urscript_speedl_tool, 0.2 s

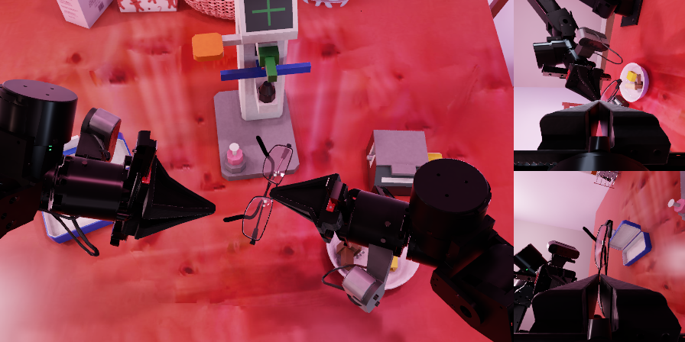R 27 497 246, -90 20 38, 26 96 11, 2. L -55 467 213, 93 36 -1, -35 92 -15, 0. Camera 711, 0 88 48, 100 0 0

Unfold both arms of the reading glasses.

speedl(in_tool([0.000, 0.000, 0.000, 0.00, 0.00, 0.00]), a=5) # right
rq_move(255) # right
speedl(in_tool([-0.005, 0.027, 0.091, 0.00, 0.00, 0.00]), a=5) # left
rq_move(255) # left
